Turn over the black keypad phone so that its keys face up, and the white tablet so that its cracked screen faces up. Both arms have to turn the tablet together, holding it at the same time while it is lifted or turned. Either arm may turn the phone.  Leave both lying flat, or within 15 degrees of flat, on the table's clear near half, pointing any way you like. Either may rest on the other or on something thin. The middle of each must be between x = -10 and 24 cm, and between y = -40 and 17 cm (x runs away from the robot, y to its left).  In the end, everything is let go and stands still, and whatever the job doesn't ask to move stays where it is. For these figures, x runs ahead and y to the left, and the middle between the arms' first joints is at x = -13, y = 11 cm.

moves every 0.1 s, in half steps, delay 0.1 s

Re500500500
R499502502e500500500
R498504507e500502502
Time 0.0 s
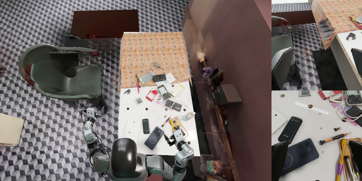C567 R554738279462560571590504544082e559735216 L432743323521529593598497479082e433750246

R497506511502502501500e499502504
R494508516e499504504
R492510518e499504504
R489512521502500500500e500504506
R490516525502502501500e498506507
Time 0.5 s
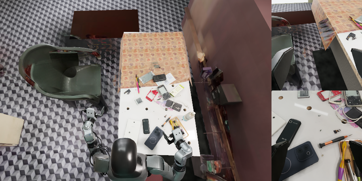C567 R553740283463559572590504543082e558735217 L432743323521529593598497479082e433750246

R487516528504504501500e498506507
R483518529e496508507
R479518530505504503500e496508509
R477518531505504503500e496508509
R473520530503504503500e496508509
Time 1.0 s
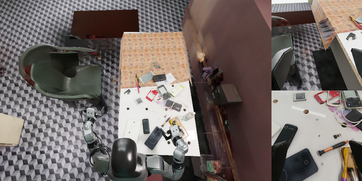C567 R551744289466556575592504538082e558737218 L432743323521529593598497479082e433750246

R471520530503504503500e497508511
R469520531503504503500e495510512
R466520529503506505500e495510512
R466522527501506506500e495510512
R463524524500506506500e495510512
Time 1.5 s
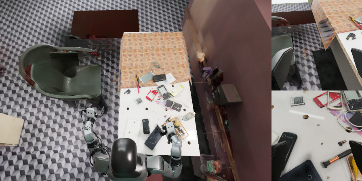C567 R545749296469555578594506533082e557739221 L432743323521529593598497479082e433750246

R460522523499508504500e493510514
R459522519499508504500e493510514
R456522515497508505500e493510512
R455522511497506503500e493510514
R454522508497506503500e493510514
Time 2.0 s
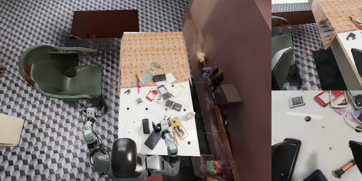C567 R538754300474556579596509526082e555741224 L432743323521529593598497479082e433750246

R457522503495508503500e493508512
R457520501493508504500e493508514
R456520499492506502500e494508516
R459522492490506501500e491508515
R460522490490504501500e491508513
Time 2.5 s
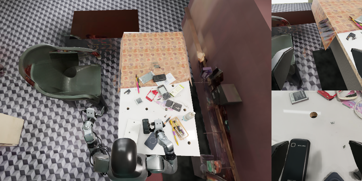C567 R530760300480561577598510518082e554743227 L432743323521529593598497479082e433750246

R462518487490504501500e493508512
R465518484489504499500e493506512
R466516482489504497500e493506512
R468516479491502496500e492506510
R470514479491500496500e492506510
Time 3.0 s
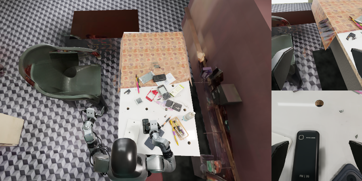C567 R525765296486568572599508512082e552744229 L432743323521529593598497479082e433750246

R472512480491500496500e492506510
R472508480491500496500e493506512
R477508481491500496500e494504510
R481506482493500496500e496504507
R483504484495498497500e495504505
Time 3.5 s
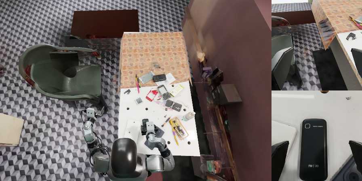C567 R522768292491574567600503510082e551745231 L432743323521529593598497479082e433750246

R484502486495498497500e495504505
R485500489e495502505
R485500491498496500500e497502505
R488498495e497502505
R489496497e497502505
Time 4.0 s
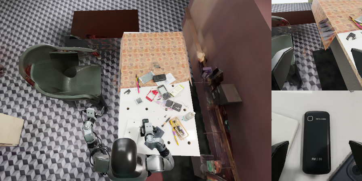C567 R520769290493576564600501509082e551745232 L432743323521529593598497479082e433750246

R489496499
R491494498
R491494498
R491494498
R494496500
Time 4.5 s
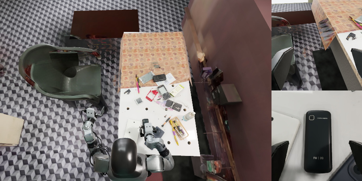C567 R520769290492576565599501510082e551745232 L432743323521529593598497479082e433750246

R496498501
hold
hold
hold
R500508500500502500484
R500516500500502500484
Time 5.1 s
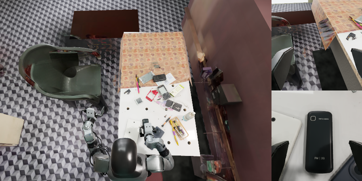C567 R519769290492576565599502510074e550746231 L432743323521529593598497479082e433750246

R506518500500504498492
R506518500
R504518501
R504518501
R506516500
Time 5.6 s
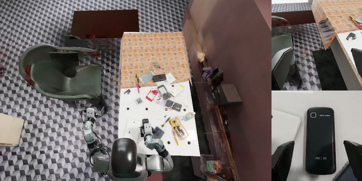C567 R519772290493576565600502509067e549746229 L432743323521529593598497479082e433750246

R506514500
R504514501
R504514501
R504512499
R504512499
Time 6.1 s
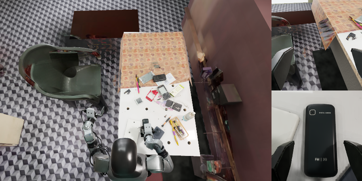C567 R519775290493576565600502509067e549746228 L432743323521529593598497479082e433750246

R504512499
R504508499
R504508499
R504510499
R504512499
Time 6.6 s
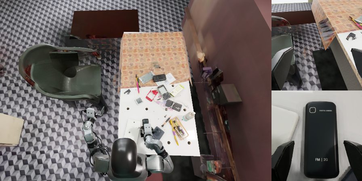C567 R519776290493576565600502509067e549746227 L432743323521529593598497479082e433750246

R506512500e508494500
R506510500e510494499
R504510499
R502510500
R504508499
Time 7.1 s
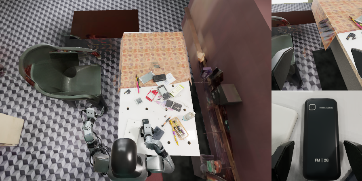C567 R519778290493576564600502509067e550745227 L432743323521529593598497479082e433750246

R506504499
R506502499
R504502499
R504502501
R504502501
hold
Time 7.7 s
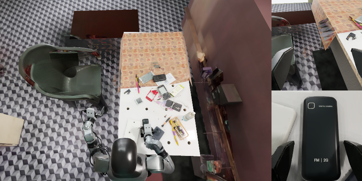C567 R520779290493576565600502509067e550745227 L432743323521529593598497479082e433750246

hold
hold
R502500500500500498460
R502500500500502498460
R500500498500500500460
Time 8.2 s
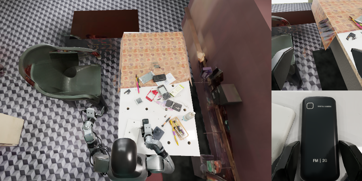C567 R520779290494576565600501508046e550745227 L432743323521529593598497479082e433750246

R498500499500500500460
R498500499500500500460
R498500499500500500460
R498496499 L511502495497504497500
R498490500 L522502490492508494500
